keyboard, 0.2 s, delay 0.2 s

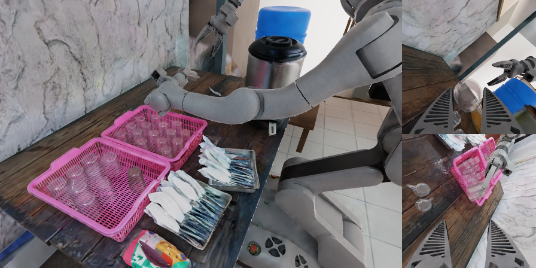R 17 325 1156, -56 76 -32, -71 -64 -27, 101. L -85 398 1003, 20 8 98, 66 -75 -7, 72. Camera 681, 0 60 80, 100 0 0

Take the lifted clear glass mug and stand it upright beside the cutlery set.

R> a8 r26 s32 k8 e4 j2 L> a4 r37 s11 i9 q3 l11 x7
